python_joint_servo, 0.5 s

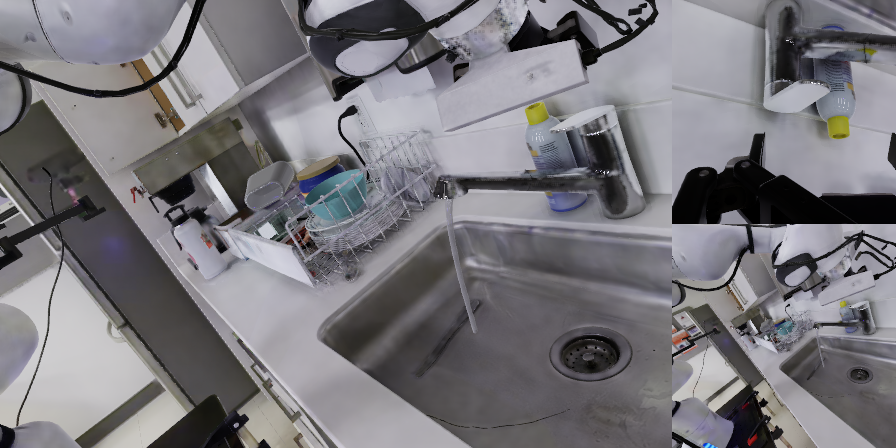R joints -32 27 8 -93 51 142 -86, 752 -253 267, 65 29 -71, -41 91 0, 89. Camera 254 -620 422, 37 87 -31, 74 -48 -47
arm.servo_j([-0.554, 0.479, 0.145, -1.624, 0.888, 2.475, -1.508])
arm.gripper.move(0.089)

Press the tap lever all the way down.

arm.servo_j([-0.545, 0.491, 0.139, -1.612, 0.886, 2.477, -1.494])
